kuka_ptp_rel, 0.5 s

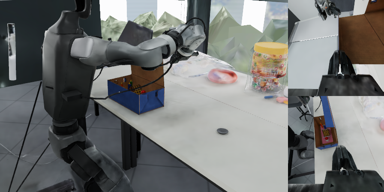R joints -77 -75 47 17 44 24 84, 313 -155 197, 10 73 -67, 99 -15 -2, 0. L joints -12 64 -8 -14 42 -34 17, 284 91 199, 55 -82 14, 23 -1 -97, 3. Camera -351 -951 479, 52 77 -37, 83 -56 -1

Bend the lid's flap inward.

L: PTP_REL {A1 2.44, A2 -9.02, A3 -1.72, A4 3.56, A5 29.37, A6 9.34, A7 24.40}
L: GRIP(0.0)
